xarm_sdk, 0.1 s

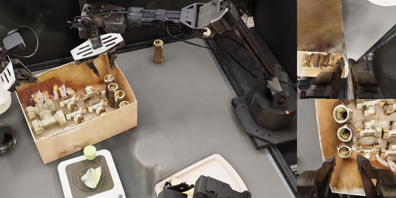R 236 -16 122, 1 -12 -99, -15 98 -12, 37. L 271 194 122, 14 -67 -73, 98 19 0, 6. Camera -609 108 1022, 61 -19 -77, -29 -96 0
right.set_servo_cartesian([236.3, -16.1, 122.4, -173.2, -0.4, -171.5])
right.set_gripper_position(600)
left.set_servo_cartesian([270.5, 194.1, 122.2, 179.7, 43.3, 101.0])
left.set_gripper_position(91)

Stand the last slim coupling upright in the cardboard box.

right.set_servo_cartesian([242.4, -30.2, 174.0, -175.0, 3.2, -172.4])
right.set_gripper_position(750)
left.set_servo_cartesian([269.4, 197.5, 116.1, 179.6, 42.0, 100.2])
left.set_gripper_position(0)
